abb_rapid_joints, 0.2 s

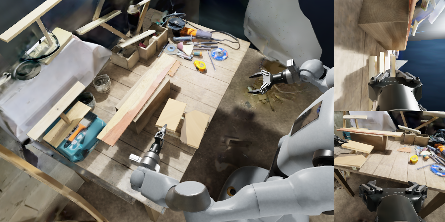R joints -120 74 70 134 19 -31 -36, 303 -343 117, 79 20 -57, 25 -97 0, 102. L joints -7 -55 102 -49 -144 42 61, 578 68 87, 17 -97 -19, 4 -19 98, 17. Camera 290 566 1130, 26 -47 -84, -88 -47 -1
T_ROB_R: MoveAbsJ [-120.4,73.7,70.2,134.5,19.4,-31.5,-36.5], vmax, fine, tool0;
T_ROB_R: g_MoveTo 101.8;
T_ROB_L: MoveAbsJ [-6.8,-55.1,102.4,-49.3,-144.4,41.5,61.2], vmax, fine, tool0;
T_ROB_L: g_MoveTo 16.7;

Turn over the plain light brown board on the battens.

T_ROB_L: MoveAbsJ [-6.1,-57.1,104.9,-46.3,-145.4,41.5,61.9], vmax, fine, tool0;
T_ROB_L: g_MoveTo 0.0;
